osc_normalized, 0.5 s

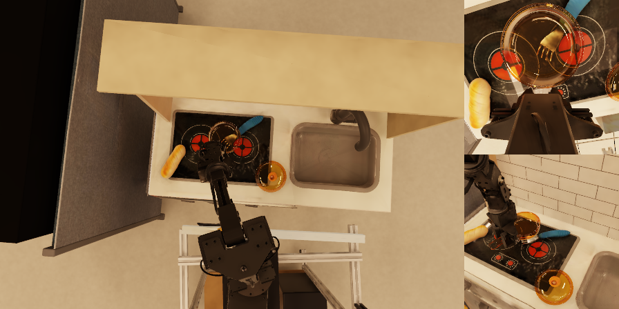R 249 97 55, 1 1 -100, -25 -97 -1, 21. Camera 196 49 914, 8 1 -100, 7 -100 -1

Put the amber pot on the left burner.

[-0.023, 0.181, -0.057, 0.002, -0.005, 0.373, 0.64]
